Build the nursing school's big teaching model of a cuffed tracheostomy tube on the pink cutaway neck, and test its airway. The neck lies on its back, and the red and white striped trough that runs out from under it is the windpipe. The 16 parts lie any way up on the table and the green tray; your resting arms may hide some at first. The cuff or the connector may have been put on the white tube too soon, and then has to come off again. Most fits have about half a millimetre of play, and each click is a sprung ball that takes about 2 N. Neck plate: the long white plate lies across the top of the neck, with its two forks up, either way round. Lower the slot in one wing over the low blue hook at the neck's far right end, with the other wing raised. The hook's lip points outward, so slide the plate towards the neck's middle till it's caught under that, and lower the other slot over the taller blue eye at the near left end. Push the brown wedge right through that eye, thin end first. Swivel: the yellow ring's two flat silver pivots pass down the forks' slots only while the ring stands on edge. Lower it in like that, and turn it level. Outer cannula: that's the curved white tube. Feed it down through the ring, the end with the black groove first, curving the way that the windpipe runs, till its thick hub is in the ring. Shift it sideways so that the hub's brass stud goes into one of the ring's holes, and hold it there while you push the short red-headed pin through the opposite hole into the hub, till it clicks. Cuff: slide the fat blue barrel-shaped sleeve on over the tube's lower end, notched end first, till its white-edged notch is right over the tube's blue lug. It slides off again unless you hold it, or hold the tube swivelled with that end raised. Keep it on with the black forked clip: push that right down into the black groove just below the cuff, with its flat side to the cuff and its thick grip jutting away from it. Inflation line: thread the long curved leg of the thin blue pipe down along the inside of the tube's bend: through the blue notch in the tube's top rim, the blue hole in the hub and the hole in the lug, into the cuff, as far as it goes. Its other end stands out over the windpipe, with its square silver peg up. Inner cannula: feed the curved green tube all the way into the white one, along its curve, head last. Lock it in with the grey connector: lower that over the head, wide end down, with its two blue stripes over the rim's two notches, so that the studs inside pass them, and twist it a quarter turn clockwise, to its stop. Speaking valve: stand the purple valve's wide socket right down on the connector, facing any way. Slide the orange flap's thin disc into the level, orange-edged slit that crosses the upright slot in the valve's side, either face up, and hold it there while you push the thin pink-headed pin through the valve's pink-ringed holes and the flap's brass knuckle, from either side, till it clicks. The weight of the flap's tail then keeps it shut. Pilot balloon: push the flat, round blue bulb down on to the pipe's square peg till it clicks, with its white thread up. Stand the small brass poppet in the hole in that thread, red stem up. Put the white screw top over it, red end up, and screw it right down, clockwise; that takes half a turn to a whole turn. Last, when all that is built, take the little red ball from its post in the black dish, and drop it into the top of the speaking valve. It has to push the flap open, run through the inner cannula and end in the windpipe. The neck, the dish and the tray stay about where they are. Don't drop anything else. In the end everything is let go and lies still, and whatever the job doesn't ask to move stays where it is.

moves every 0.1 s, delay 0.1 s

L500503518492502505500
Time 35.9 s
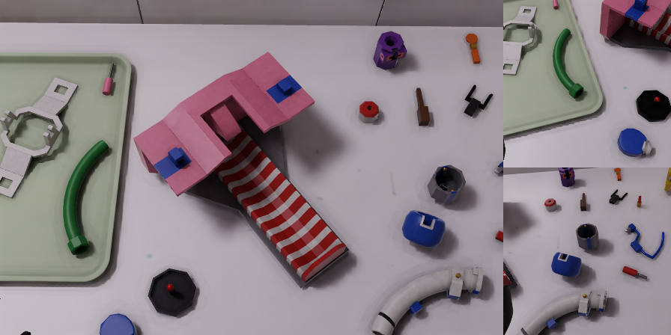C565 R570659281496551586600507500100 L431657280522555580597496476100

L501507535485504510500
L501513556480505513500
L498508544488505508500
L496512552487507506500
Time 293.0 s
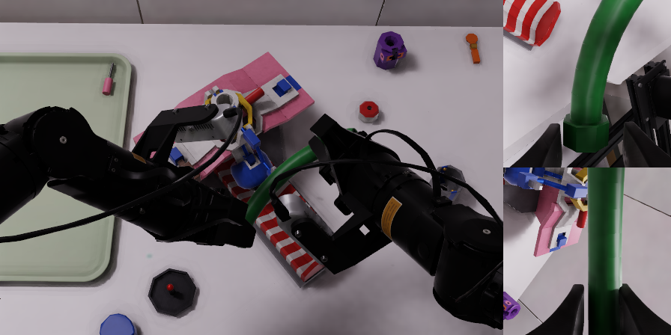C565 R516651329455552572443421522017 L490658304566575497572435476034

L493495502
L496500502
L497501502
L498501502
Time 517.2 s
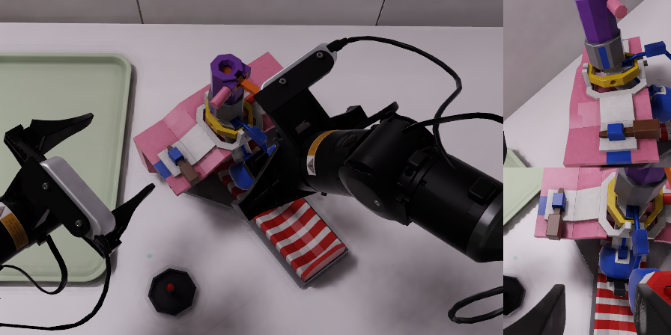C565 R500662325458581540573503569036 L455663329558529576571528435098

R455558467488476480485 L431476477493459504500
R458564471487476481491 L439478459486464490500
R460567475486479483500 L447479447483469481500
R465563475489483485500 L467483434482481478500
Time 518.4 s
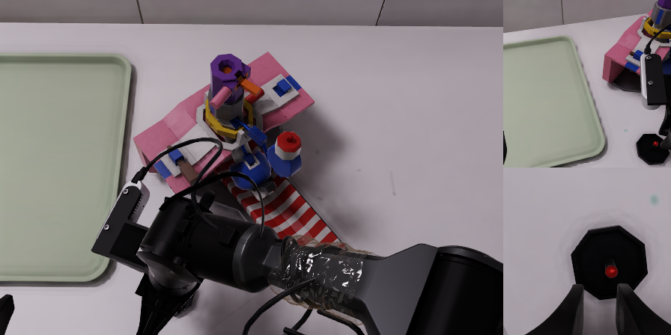C565 R472698303482598507535500594018 L431644285522544587597496477098

R501503505
R500502504
R500501503
R500501502
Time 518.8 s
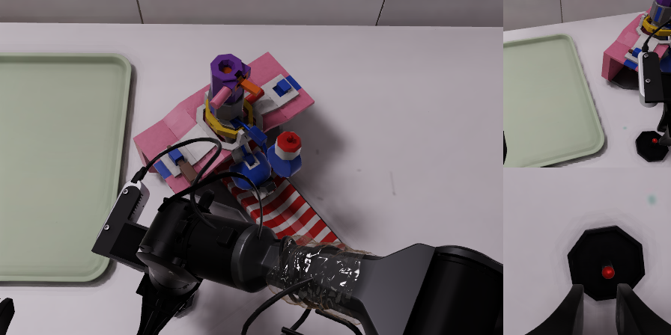C565 R472699303483598507535499594018 L431644284523544587597496477098

hold
hold
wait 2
R499506502
R499511504
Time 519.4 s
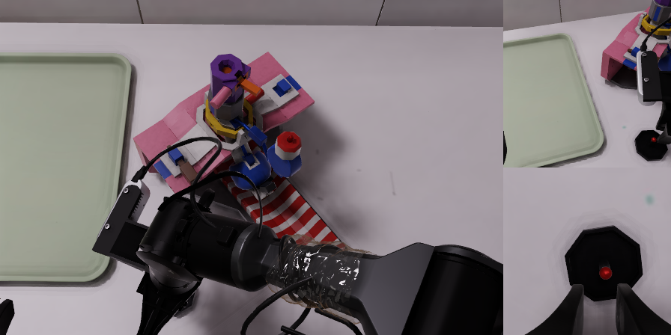C565 R472699304483598508535499594018 L431643284523544587597496476098

R499512504
R498512503
R498511501
R499511500
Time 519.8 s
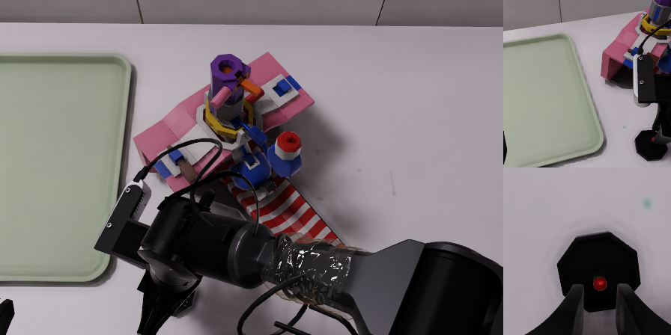C565 R471702305483598508536499593018 L431643284523544587597496476098

R499509500
R500509500
R500509500
R500508499
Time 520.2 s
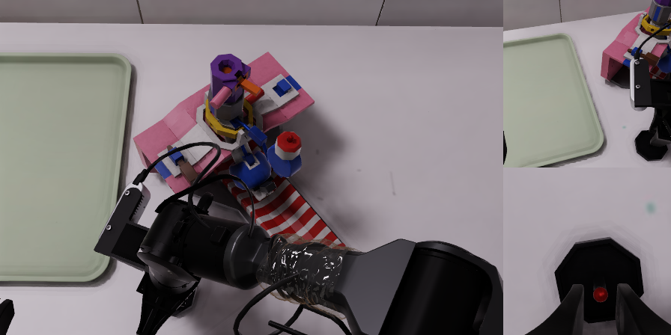C565 R471705305483598508536499593018 L431643284523544587597496476098

R501507499
R501505499
R502504499
R502503498
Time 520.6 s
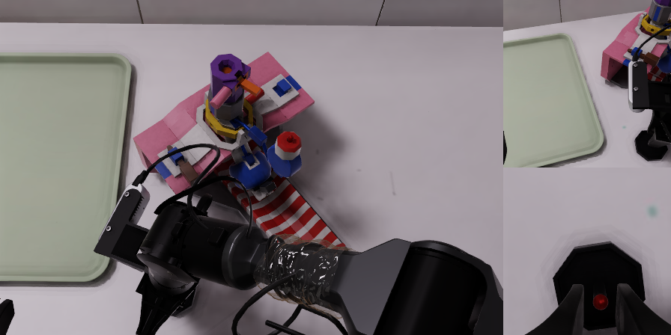C565 R470706305482598508536499593018 L431643284523544587597496476098

R502503498
R502503498
R502502499
R501502499
hold
